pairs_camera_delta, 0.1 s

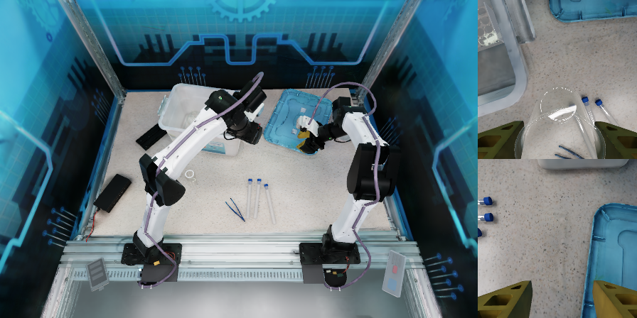R 231 -65 989, -68 23 70, 20 -85 48, 40. L 27 -81 868, 22 18 96, 88 39 -28, 46. Camera 959, 0 -50 -87

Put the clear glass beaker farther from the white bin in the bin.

R: position x=+0 y=+0 z=+0 | L: position x=-19 y=-28 z=-2 rotation rx=+2.0 ry=+0.5 rz=-3.2 grip=-4
